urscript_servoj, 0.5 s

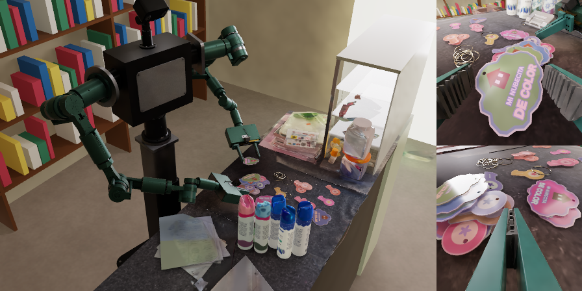R joints -66 94 48 -56 56 25 -50, 419 144 28, 26 82 -51, 95 -30 0, 0. L joints 128 103 -85 -113 -30 15 45, 284 311 65, 82 -39 -43, -42 -91 2, 74. Torso joints 213. Base. Camera 1413 -944 1281, -60 56 -56, 68 73 0
servoj([-1.1472, 1.6475, 0.8359, -0.9769, 0.9835, 0.4374, -0.8708]) # right
rq_move(255) # right
servoj([2.2396, 1.8045, -1.4843, -1.9769, -0.5232, 0.2594, 0.7937]) # left
rq_move(18) # left
set_torso([0.213])
set_base([0.000, 0.000, 0.0000])

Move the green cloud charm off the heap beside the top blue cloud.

servoj([-1.1480, 1.6428, 0.8378, -0.9776, 0.9797, 0.4383, -0.8665]) # right
servoj([2.1241, 1.7333, -1.4035, -1.9529, -0.4402, 0.3454, 0.5993]) # left
rq_move(30) # left
set_base([0.000, 0.000, 0.0003])
